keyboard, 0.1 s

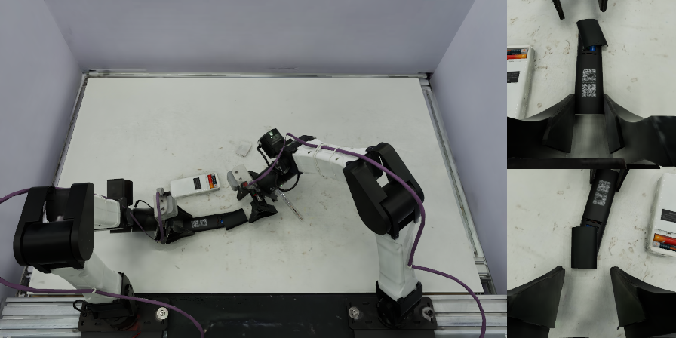R -19 899 423, -73 59 -35, -44 -1 90, 62. L -166 921 384, 93 32 17, 19 -1 -98, 40. Camera 939, 0 86 51, 100 0 0

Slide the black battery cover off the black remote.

L> x40
